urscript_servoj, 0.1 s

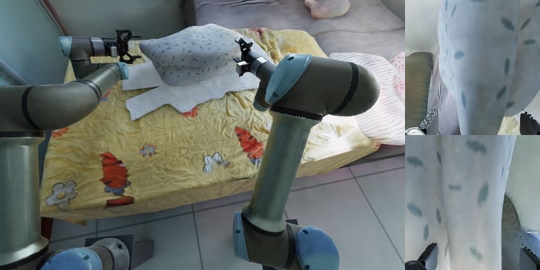R joints 73 -41 95 -218 -53 80, 834 -245 154, 91 36 -22, 20 9 97, 87. L joints 91 -25 56 -173 -148 -74, 895 218 132, 42 -84 -34, -43 15 -89, 87. Camera 75 4 751, 45 -7 -89, -8 -100 4
servoj([1.2756, -0.7072, 1.6560, -3.8072, -0.9267, 1.3908]) # right
rq_move(1) # right
servoj([1.5820, -0.4365, 0.9701, -3.0121, -2.5839, -1.2916]) # left
rq_move(2) # left

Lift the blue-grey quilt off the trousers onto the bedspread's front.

servoj([1.3024, -0.6625, 1.5740, -3.7754, -0.9523, 1.4003]) # right
servoj([1.5557, -0.3932, 0.9163, -3.0405, -2.5672, -1.3316]) # left
rq_move(0) # left
